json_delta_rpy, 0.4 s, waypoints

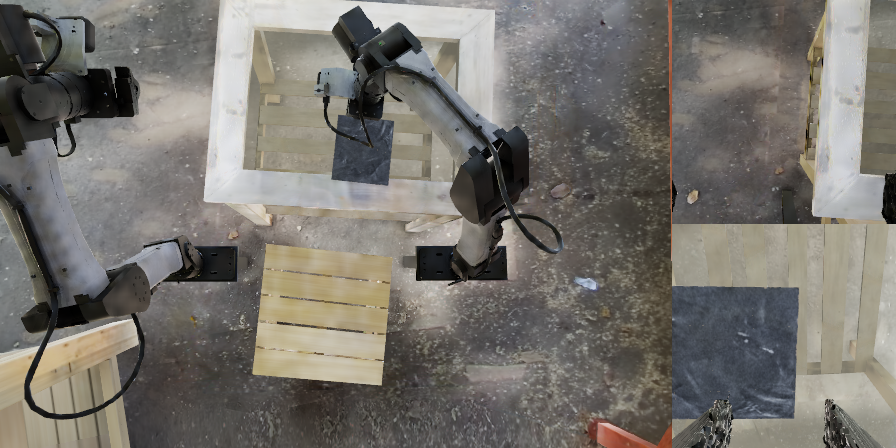R 329 -66 115, 4 10 -99, 99 -11 3, 44. L 276 352 315, 48 1 -88, 1 -100 0, 94. Camera 6 9 941, 9 -3 -100, 0 -100 3

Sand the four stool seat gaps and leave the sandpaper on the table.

{"right": {"position": {"x": -29.4, "y": -0.3, "z": 34.1}, "rotation": {"roll": 2.0, "pitch": 1.3, "yaw": 0.0}, "grip": 0.48}, "left": {"position": {"x": -0.1, "y": -0.1, "z": 0.2}}}
